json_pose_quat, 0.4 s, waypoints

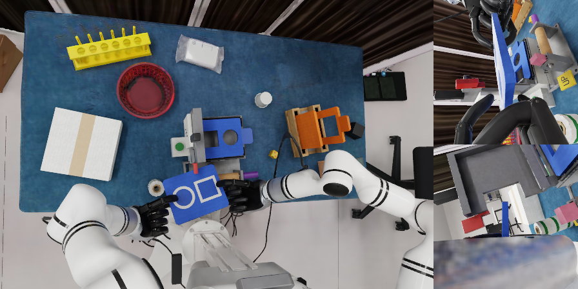R 291 63 201, 41 88 -23, -33 -9 -94, 8, tips -8 101 110, -28 110 142, -26 72 85, -38 80 64, -56 81 57. L 254 174 200, 68 -67 -30, -37 4 -93, 31, tips 24 95 113, 48 126 137, 41 79 83, 54 82 67, 68 86 54. Camera 348 258 949, 6 -25 -97, 0 -97 25
{"right": {"position": [0.291, 0.063, 0.201], "rotation": [0.620, -0.736, 0.269, -0.053], "gripper": 0.008, "thumb": [-0.008, 0.101, 0.110], "index": [-0.028, 0.110, 0.142], "middle": [-0.026, 0.072, 0.085], "ring": [-0.038, 0.080, 0.064], "little": [-0.056, 0.081, 0.057]}, "left": {"position": [0.254, 0.174, 0.200], "rotation": [0.161, -0.396, 0.703, -0.569], "gripper": 0.031, "thumb": [0.024, 0.095, 0.113], "index": [0.048, 0.126, 0.137], "middle": [0.041, 0.079, 0.083], "ring": [0.054, 0.082, 0.067], "little": [0.068, 0.086, 0.054]}}

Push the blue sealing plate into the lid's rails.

{"right": {"position": [0.292, 0.063, 0.201], "rotation": [0.622, -0.732, 0.272, -0.051], "gripper": 0.000}, "left": {"position": [0.227, 0.201, 0.212], "gripper": 0.038, "thumb": [0.023, 0.095, 0.112]}}
